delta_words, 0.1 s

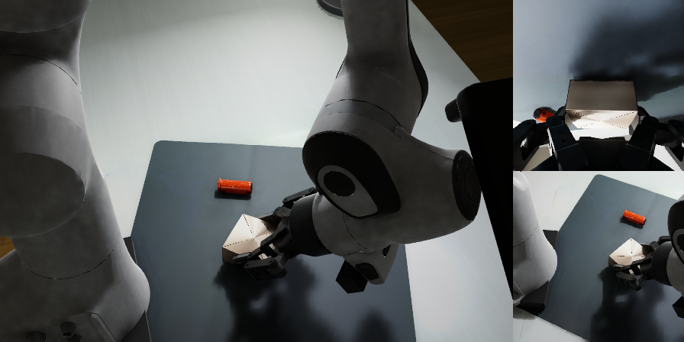R -2 668 473, -63 71 30, -44 -1 -90, 65. Camera 700, 0 74 67, 100 0 0

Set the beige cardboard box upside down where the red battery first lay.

R right 2 down 3 near 1 tipaway 0 open 1
